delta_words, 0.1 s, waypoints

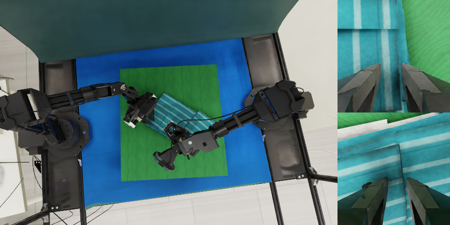R 52 912 86, 1 96 26, -74 -17 65, 15. L -74 924 144, 48 73 -49, -61 -13 -79, 16. Camera 1050, 0 98 19, 100 0 0

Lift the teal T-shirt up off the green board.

R right 1 up 7 tipaway 0 close 15 L left 4 up 5 near 3 tipleft 2 close 16
